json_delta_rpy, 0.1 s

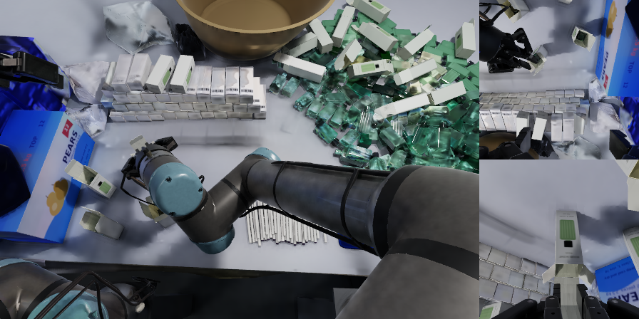R 376 252 152, 56 50 -66, -66 75 0, 22. L 374 352 402, 44 -1 -90, 2 100 0, 88. Camera 70 -6 756, 43 3 -90, 3 -100 -2

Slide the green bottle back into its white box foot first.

{"right": {"position": {"x": -3.1, "y": -2.9, "z": 3.8}}}
